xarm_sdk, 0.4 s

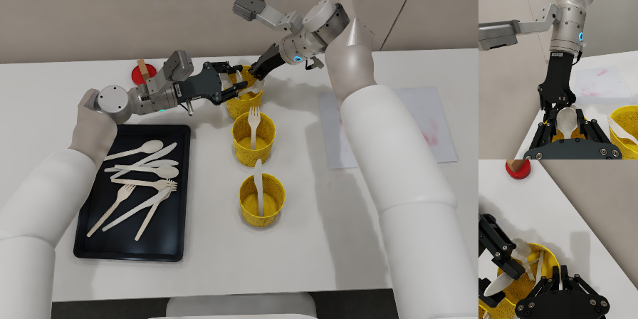R 670 -54 105, 27 47 -84, 85 -53 -2, 4. L 618 -20 151, 28 -96 -6, -95 -27 -16, 30. Camera 149 -10 852, 38 -1 -93, -3 -100 0
right.set_servo_cartesian([669.9, -54.3, 104.5, -178.7, -32.7, 57.6])
right.set_gripper_position(49)
left.set_servo_cartesian([618.1, -20.4, 151.3, -110.6, -80.2, -143.4])
left.set_gripper_position(353)

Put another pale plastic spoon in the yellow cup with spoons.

right.set_servo_cartesian([669.8, -54.4, 104.4, -178.6, -32.6, 57.5])
right.set_gripper_position(0)
left.set_servo_cartesian([618.3, -20.4, 145.2, -110.9, -80.3, -143.1])
left.set_gripper_position(0)
